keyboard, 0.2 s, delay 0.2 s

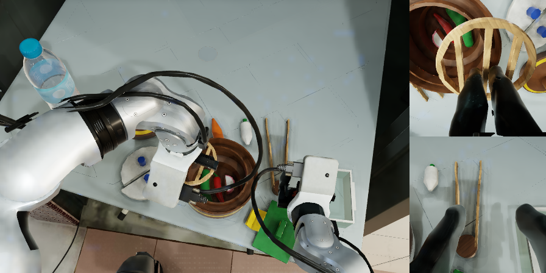R 169 610 226, 11 51 85, 99 2 -13, 43. L -24 548 228, 4 99 15, -93 -1 36, 4. Camera 681, 0 90 44, 100 0 0

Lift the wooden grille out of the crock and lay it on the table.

R> a1 f1 w1 L> a15 r1 w4 q2 x4
